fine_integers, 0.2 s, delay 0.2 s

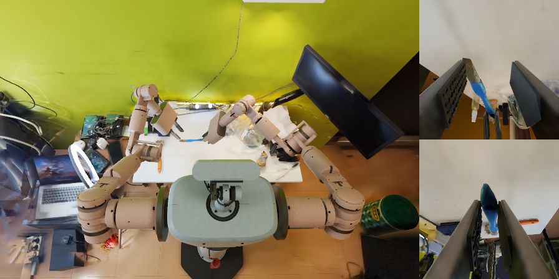R 471 50 135, 3 47 -88, -99 14 4, 14. L 508 188 118, -20 -50 -84, 95 -31 -4, 43. Camera -160 49 1291, 47 -2 -88, -1 -100 2
47109,4951,13527,-17951,20951,4847,1445,50822,18812,11759,22279,16288,-6814,4327

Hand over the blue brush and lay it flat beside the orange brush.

48062,7350,12316,-16523,21972,4508,0,50483,16561,11208,21787,16711,-6864,4362
